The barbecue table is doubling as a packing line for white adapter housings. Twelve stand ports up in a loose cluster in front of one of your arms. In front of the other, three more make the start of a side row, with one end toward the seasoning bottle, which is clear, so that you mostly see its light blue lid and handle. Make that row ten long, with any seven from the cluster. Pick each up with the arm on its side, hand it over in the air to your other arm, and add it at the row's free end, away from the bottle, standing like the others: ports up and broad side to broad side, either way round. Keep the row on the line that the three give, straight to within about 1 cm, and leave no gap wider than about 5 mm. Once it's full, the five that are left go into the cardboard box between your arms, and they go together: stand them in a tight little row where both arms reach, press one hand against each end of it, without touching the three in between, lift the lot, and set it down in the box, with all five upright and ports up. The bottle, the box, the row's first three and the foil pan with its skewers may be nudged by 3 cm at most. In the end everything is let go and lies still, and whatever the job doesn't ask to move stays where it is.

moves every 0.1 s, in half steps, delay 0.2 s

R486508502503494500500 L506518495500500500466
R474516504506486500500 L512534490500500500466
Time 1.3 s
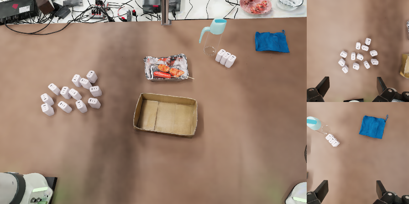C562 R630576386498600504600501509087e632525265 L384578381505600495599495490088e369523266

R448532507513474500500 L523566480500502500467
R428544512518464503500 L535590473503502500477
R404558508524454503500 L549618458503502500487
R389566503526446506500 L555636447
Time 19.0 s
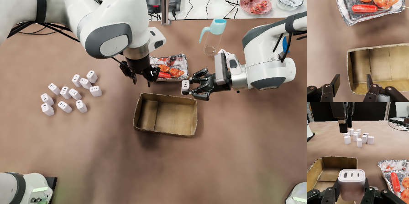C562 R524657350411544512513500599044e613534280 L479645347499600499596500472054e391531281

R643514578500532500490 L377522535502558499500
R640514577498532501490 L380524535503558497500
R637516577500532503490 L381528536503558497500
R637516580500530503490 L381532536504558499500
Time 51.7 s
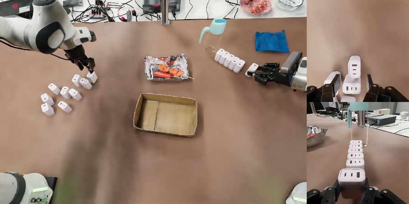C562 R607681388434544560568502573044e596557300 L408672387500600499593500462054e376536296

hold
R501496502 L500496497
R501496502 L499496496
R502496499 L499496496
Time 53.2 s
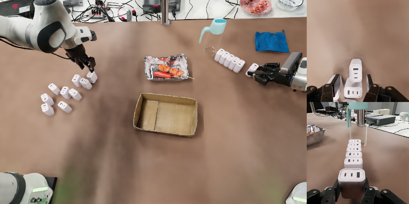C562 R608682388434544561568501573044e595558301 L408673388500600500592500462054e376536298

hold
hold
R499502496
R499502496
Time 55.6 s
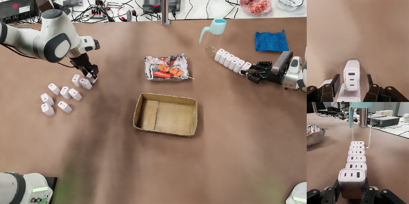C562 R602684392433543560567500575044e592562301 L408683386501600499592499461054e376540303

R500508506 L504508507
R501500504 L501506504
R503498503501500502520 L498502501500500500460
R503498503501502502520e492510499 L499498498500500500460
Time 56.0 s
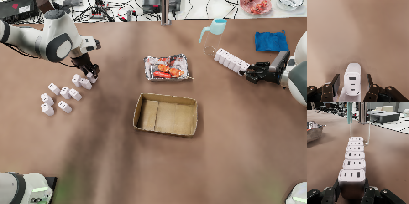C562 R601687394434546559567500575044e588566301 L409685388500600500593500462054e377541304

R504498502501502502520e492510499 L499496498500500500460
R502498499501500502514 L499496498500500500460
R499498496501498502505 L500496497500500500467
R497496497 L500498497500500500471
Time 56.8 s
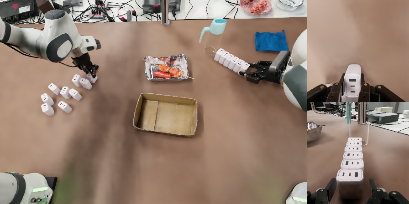C562 R602687395434545560567500574064e586567301 L409685389500600500593500462029e377541304

R501406473497496503500 L501396483496498501490
R500386466497492503500 L509386477494496500490
R463378469498484504500 L546388455493492498490
R426376472498478504500 L582396435493488498490
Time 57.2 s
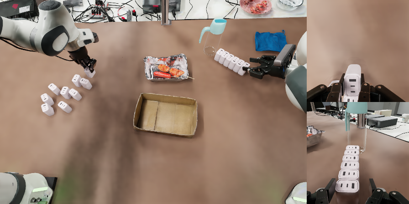C562 R603678396433545559566498575064e585563297 L409675391499600502593502463029e377538299

R379406467497474505500 L619420414493484498490
R353436460497472503500 L642440399493484498490
R346466440497472500500 L649464391492482499490
R350480423497472497500e521438435 L646478388492482499490
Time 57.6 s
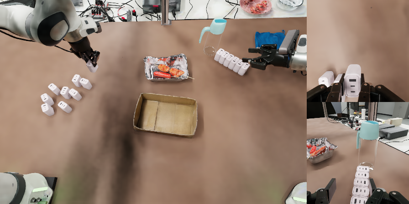C562 R592661394426543551557500582064e586553288 L421660386500600503595501468029e379533291

R363486404496472495500e531434434 L642484392493480501490
R372486388496472498500 L640486396493480501490
R380484376498470501500 L638484400493480501490
R384484368501470502500 L639482407494482502490
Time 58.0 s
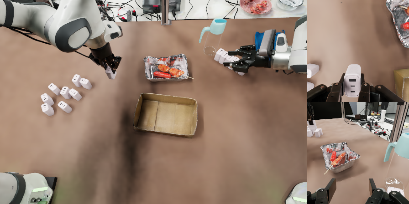C562 R568658385419544539544500590064e583548279 L446657372501600502597500476029e384531286

R390484363503470500500 L641484413494482502490
R390486360504468499500 L645488417495482504490
R390484357504468499500 L646494422495482504490
R390484357504468499500e573440459 L648496423495482504490
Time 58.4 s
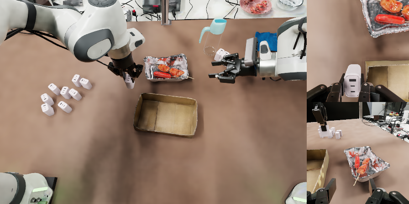C562 R548657369414544526530502595064e584543269 L468654357502600502599499485029e390532284

R391486364504468499500e566448467 L633498434494484502490
R389484371506468500500 L619498442493486504490
R395484403506470500500 L591500459494490505490
R400486433507474499500 L570500471494492505490
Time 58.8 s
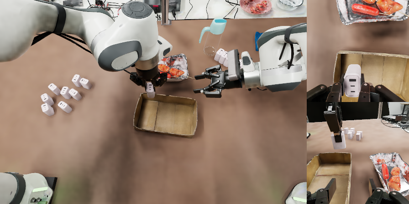C562 R532656352412545514517503598064e587538262 L488653346502600502600498493029e397535284

R419490467507482499500 L542500485495496504490
R436494489507490496500 L520500493495498504490
R462500501506496495500 L504500499495498504490
R481504506505498496500 L499498498495500504490
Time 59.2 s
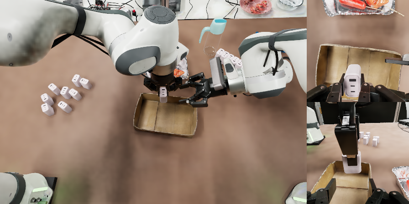C562 R514654339409542502503503600064e587537259 L501653340502600501600498497029e403538286

R492504507 L496498498
R497504505 L495498497
R498504504
R498502504
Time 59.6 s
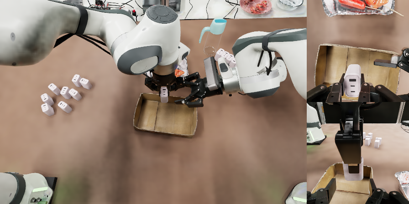C562 R511654339410543501501501600064e586538258 L501653340501600501600499498029e404539286

R500502506
R500500506
R501498504
R501496502
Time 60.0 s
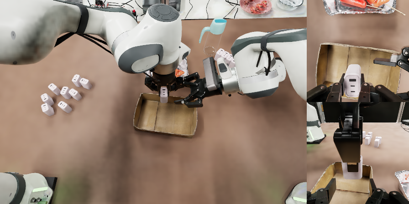C562 R511655339410544501502501600064e586538259 L501653340500600500600500498029e404539287

R502496499
R500496497
R500496497
R500496497
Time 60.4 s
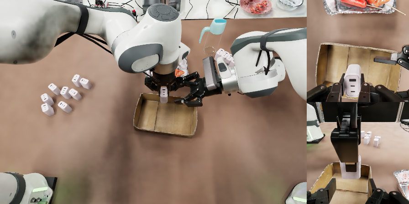C562 R511655340410544501502501600064e586538259 L501653340500600499600500498029e404539287

R500496497
R502496499
R503498497
R503500497
R503500497
R502502496
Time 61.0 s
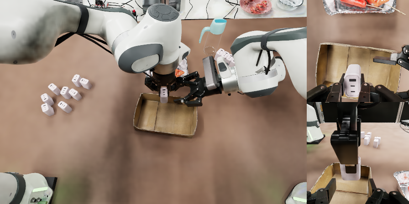C562 R510654340410544502502501600064e586538259 L501653340500600499600500498029e404539287

R503502495
R503502495
R503502497
R503502497
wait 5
R487498498
R475498498
R456496498
R440496504
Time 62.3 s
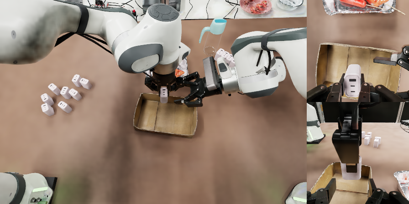C562 R510654339410544501502501600064e587538259 L501653340500600499600500497029e404539287

R437496509
R439498512
R456504514497506497500
R471508515497508497500
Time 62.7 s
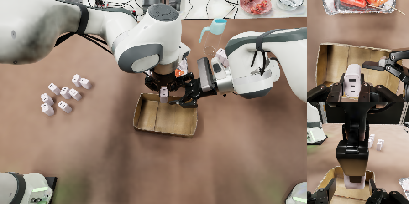C562 R505653337410543499499499600064e586538259 L501653340500600499600500497029e404539287

R479512515497508497500
R480512514496506498500
R482512513496506498500
R482512513496506498500
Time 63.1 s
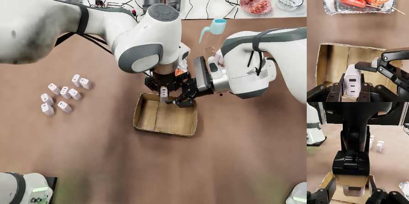C562 R502652338410543500499499600064e586538258 L501653340500600499600500497029e404539287

R482514510497504497500
R487512506
R494508505499502496460
R500504506499502498460
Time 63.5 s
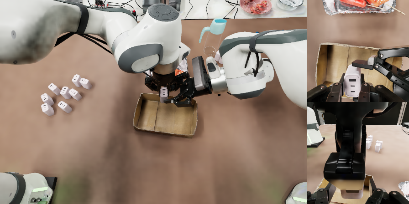C562 R500653339410543501501500600064e584539258 L501653340500600499600500497029e404539287

R504498505500500500460
R505494503501500502460
R507494505501500502460 L503498497
R508494503501500502460 L503500495
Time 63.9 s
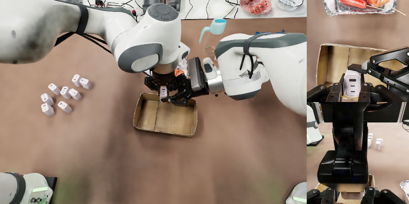C562 R499654339410544501502501600044e582541257 L501653340500600499600500498029e404539287

R507494502501500502460 L503500495500500500516
R507494502 L503500495500500500516
R507496502 L503500495500500500516
R504496499 L503502495500500500511
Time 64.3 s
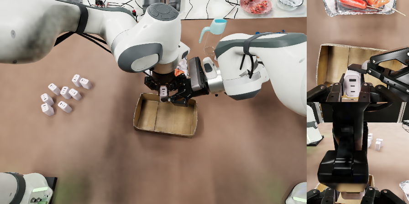C562 R499654339410544501502501600044e582541257 L501653340500600500600500498029e404539287

R499500490 L502482496
R497502484 L502464499
R497502484 L500442500
R495500485 L497428500
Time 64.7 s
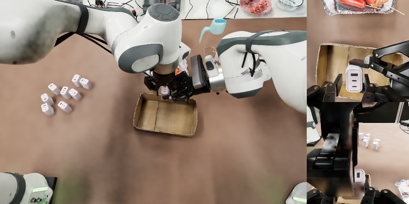C562 R500653341410544503503500600044e582541257 L501653340500600500600500497045e404539287

R515498487 L469436510
R535496491 L442450521496498501500
R572496498 L407476535496484501508
R603494506500500503490 L379500543496472501508
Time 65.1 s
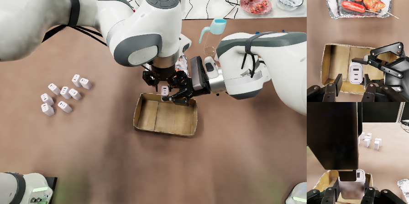C562 R500654340410544502503500600044e582541257 L501644340500600501600500497045e402537284

R634494527500510503490 L362514548496462501507
R653496543500520503490e577460537 L360520546499458498500
R662498553501526504490e578462539 L363522546500454497500
R663498558500528506490 L366522547503450497500
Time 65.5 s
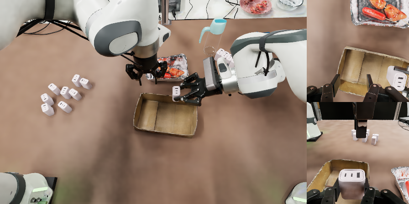C562 R515657342411546505506500600044e586538259 L484642347499600499600502510054e395532281

R664498562501530504490 L367522545503448497500
R663500563501530504490 L370522545503448497500
R660504563501530504490 L370522545505448496500
R658506565501530504490 L372522547505448496500
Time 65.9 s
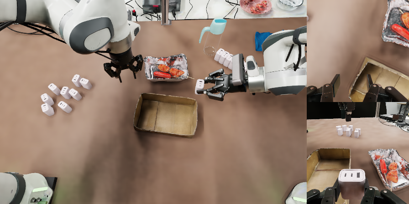C562 R539659352413546519522500598044e594535265 L463646355498600498595502532054e388529278

R661508568503530503490 L372524547505448496500
R662512572501530502490 L374528547502448496500
R663518573502530499490 L377536547503448497500
R664522575502528499490 L380542548503448497500
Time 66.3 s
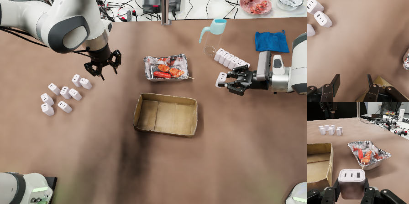C562 R563660361417544534538501592044e598535271 L442650362499600498584502554054e383527277

R664526575500528497490 L386552548503448497500
R666530579502530496490 L390560547503450497500
R661542583502530496490 L403570547503452497500
R654552587502530496490 L413578546503454497500
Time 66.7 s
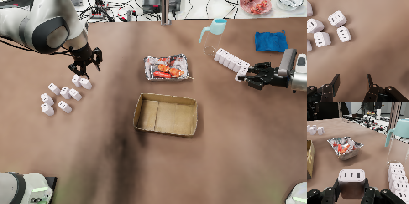C562 R587663370423543547553502585044e599538279 L422656368499600498569502572054e379527278

R616578574500524497490 L429578543503458497500
R583600560499518496490 L442576540503462497500
R543602544497510497490 L456566535502468499500
R520596533 L468556530502474499500
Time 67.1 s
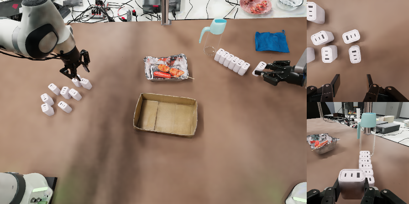C562 R609668379431542559566501575044e599545290 L408665373500600499553501585054e377529283

R509568526e465576548 L484538527502482499500
R508542522e472554532 L495522522503488497500
R510522521 L503512521503490497500
R508512519 L503508521503492497500
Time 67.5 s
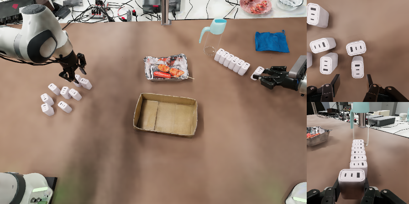C562 R612680381433543561568502574044e596555298 L402672375500600498544502590054e377531287

R508506519 L501508520502492499500
R507504518 L501508520502494499500
R507506515 L503508519
R505506509 L502508514
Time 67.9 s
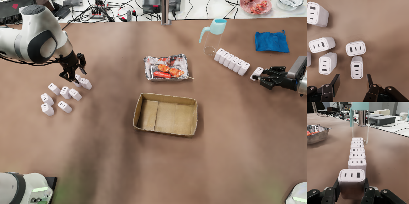C562 R612681382433544561567501574044e595558300 L402672375500600499542501591054e377531288

R505506506 L502506509
R503502503 L501504504
hold
hold
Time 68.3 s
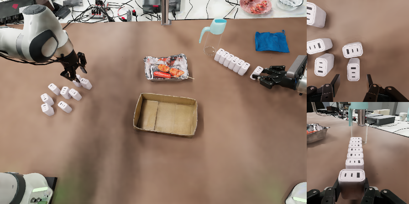C562 R612682383434544561567500574044e594559300 L402673377501600499541500591054e378532290

hold
L500498497
L502498496
L500498497
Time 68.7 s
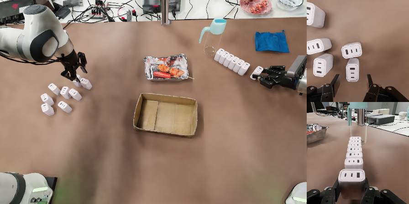C562 R613682384434544561568501574044e594560301 L402673378501600499541500591054e378532290

L500498497
L500498497
L502498496
L500498497
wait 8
R502502496
R492512507 L497512497
R480522517 L496526495
R471528525500498500490 L495546497
R469534532e469542510 L494564500
